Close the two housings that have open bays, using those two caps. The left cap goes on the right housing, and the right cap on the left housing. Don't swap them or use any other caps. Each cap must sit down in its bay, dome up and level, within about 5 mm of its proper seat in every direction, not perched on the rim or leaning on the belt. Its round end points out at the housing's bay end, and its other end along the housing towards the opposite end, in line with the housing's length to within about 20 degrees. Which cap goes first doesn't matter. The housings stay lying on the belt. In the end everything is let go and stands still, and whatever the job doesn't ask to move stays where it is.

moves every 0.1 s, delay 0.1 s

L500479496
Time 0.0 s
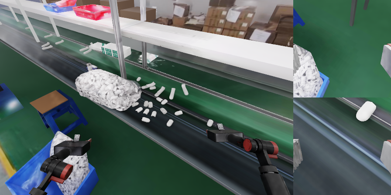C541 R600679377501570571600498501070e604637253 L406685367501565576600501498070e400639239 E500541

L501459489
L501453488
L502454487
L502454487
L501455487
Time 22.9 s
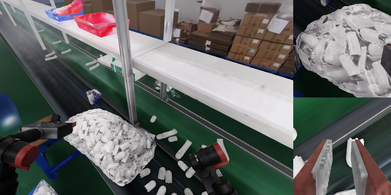C541 R575676305546588509519500402016e577633243 L407628354501565576600501498070e398634253 E500541

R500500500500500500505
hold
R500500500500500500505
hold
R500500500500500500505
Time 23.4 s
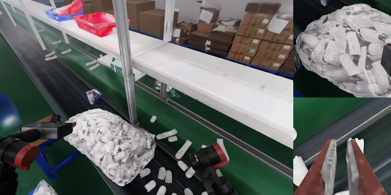C541 R575676305546588509519500402009e577633243 L407628354501565576600501498070e398634253 E500541

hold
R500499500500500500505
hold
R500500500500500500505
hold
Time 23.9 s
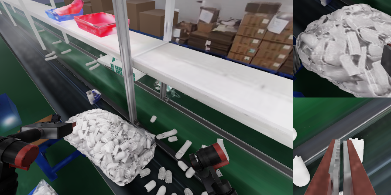C541 R575676305546588509519500402002e577633243 L407628354501565576600501498070e398634253 E500541

R500500500500500500505
hold
hold
R501505498500500500540
R502511497500500500540
R503513496500501500537
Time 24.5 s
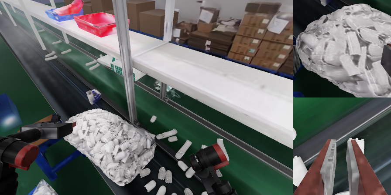C541 R575678305546588509520500402016e577634243 L407628354501565576600501498070e398634253 E500541

R503513496500501500525
R503513496500500500513
R503513496
R502512496
R502509496
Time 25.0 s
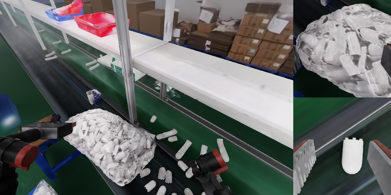C541 R577685303546588509519500402047e579634239 L407628354501565576600501498070e398634253 E500541

R502508497500501500500
R502509498
R502509498
R501508497
R501506497
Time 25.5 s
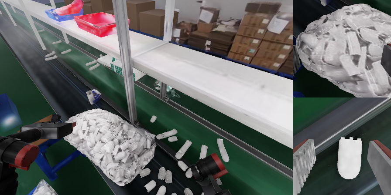C541 R578689302546588509518500402047e580635237 L407628354501565576600501498070e398634253 E500541

R501506498
R501506499
R501505499
R501504498
R501504498500501500500
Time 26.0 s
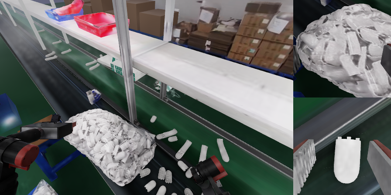C541 R578692300546588509518500402047e581635235 L407628354501565576600501498070e398634253 E500541

R501504499
R501503499
R501503499
R501504499
R500504499
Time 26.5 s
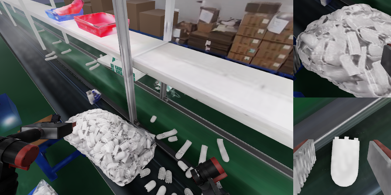C541 R579694300546588508517500402047e581635234 L407628354501565576600501498070e398634253 E500541

R500504499
R501504499
R501504499
R501504498
R500502499
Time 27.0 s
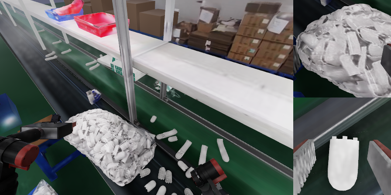C541 R579697299546588508517500401047e581635234 L407628354501565576600501498070e398634253 E500541

hold
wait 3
R500501500500501500500
R500503500
R500504500499501500500
R501504500499502500500
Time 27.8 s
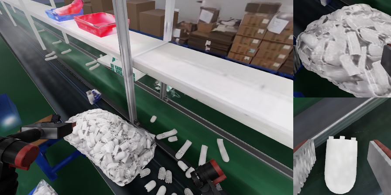C541 R580698298547588507516499401047e582635233 L407628354501565576600501498070e398634253 E500541

R501504500
R500504500500502500500
R500504500
R500504500
R500504500500501500500
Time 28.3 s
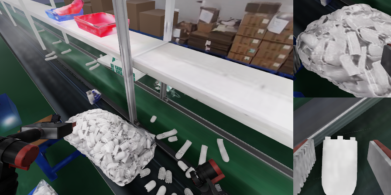C541 R580700298547588506514499401047e581635234 L407628354501565576600501498070e398634253 E500541

R500504500500502500500
R500504500
R500504499500502500500
R500502500
hold
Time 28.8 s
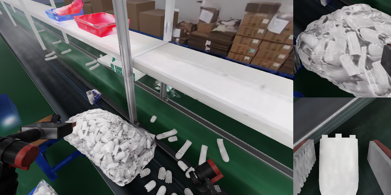C541 R580702298547588504511499401047e581635235 L407628354501565576600501498070e398634253 E500541

hold
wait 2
R500500500500500500495
R500500500500500500495
R500500500500500500490
R500500500500500500490
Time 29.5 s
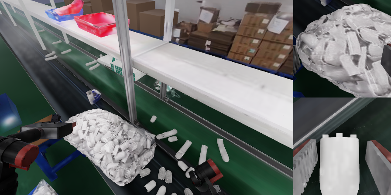C541 R580702298547588504511499401043e581635235 L407628354501565576600501498070e398634253 E500541

R500500499500500500490
R500500500500500500490
R500500500500500500490
R500500499500500500490
R500500500500500500495
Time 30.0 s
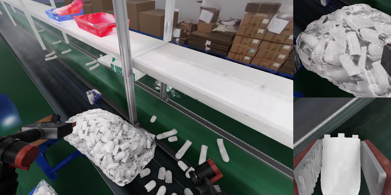C541 R580703298547588504511499401032e581635235 L407628354501565576600501498070e398634253 E500541

R500499500500500500495
R500499500500500500495
R500500500500500500505
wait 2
R499486501
R499472503
R493469512
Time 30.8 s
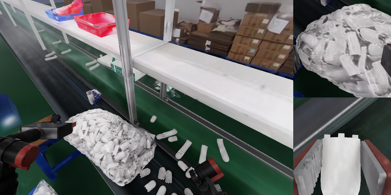C541 R580700298547588504511499401032e580635235 L407628354501565576600501498070e398634253 E500541

R487471519
R485471523
R485470524
R485470523
R485470522
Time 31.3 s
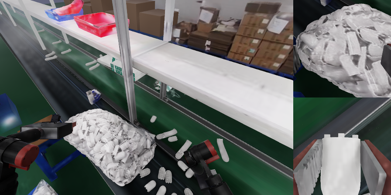C541 R573682309547588504510499401032e574632247 L407628354501565576600501498070e398634253 E500541

R491483513
R498496504
hold
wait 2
R494502508500495500500e499499503
R478509527500483500500e497496511
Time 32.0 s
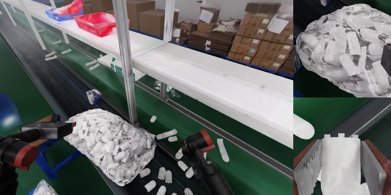C541 R570676315547588505512499401032e570629255 L407628354501565576600501498071e398634253 E500541

R461515547500471501500e495492520
R451519555501465501500e493489524
R451519552501465500500e493488524
R459515541500471499500e494488521
R475509525501483500500e496492514
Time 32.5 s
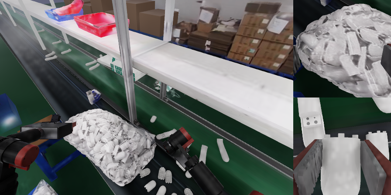C541 R549686339537588529563499422032e568625264 L407628354501565576600501498071e398634253 E500541

R491503510501494500500e499497505
R498500502
hold
hold
hold
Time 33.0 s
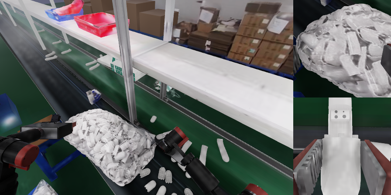C541 R544688343534588533571499429032e567623267 L407628354501565576600501498071e398634253 E500541

hold
R508507509e503499504
R523521525e509497511
R526523527500499500500e510497512
R513510512e505499505
R502501502
hold
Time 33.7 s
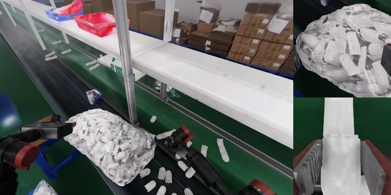C541 R552695351534588533571499430032e570623271 L407628354501565576600501498071e398634253 E500541

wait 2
R500502501
R500503501
R500503501
R500504501
R501504501
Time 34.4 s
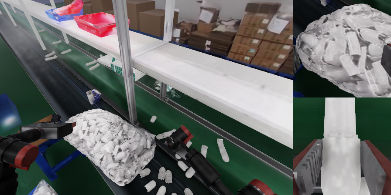C541 R552696352534588533572499430032e570622271 L407628354501565576600501498071e398634253 E500541

R500503500
R500503500
R501503501
R500503500
R500502500
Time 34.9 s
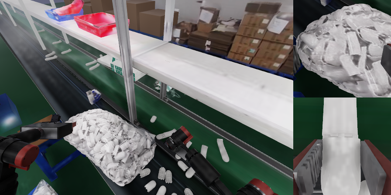C541 R552698352534588533572499430032e570622271 L407628354501565576600501498071e398634253 E500541

R500502500
R500502500
R500502500
R500502500
R500500500
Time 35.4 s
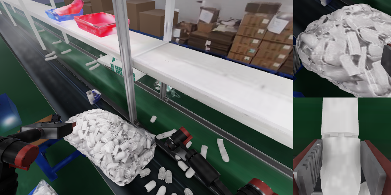C541 R552699352534588533572499430032e570622271 L407628354501565576600501498071e398634253 E500541

R500500500
hold
hold
hold
hold
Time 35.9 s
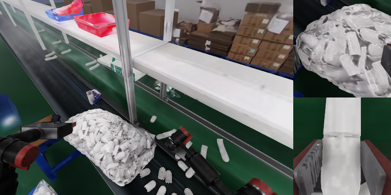C541 R552699352533588534572499430032e570622272 L407628354501565576600501498071e398634253 E500541

R501499501
R502498502
R502498502
R502499502
R503500502
R503500503
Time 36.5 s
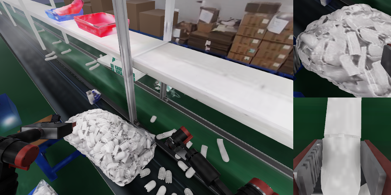C541 R553699353533588534572499430032e570622272 L407628354501565576600501498071e398634253 E500541

R502501502
R502501501
hold
hold
hold
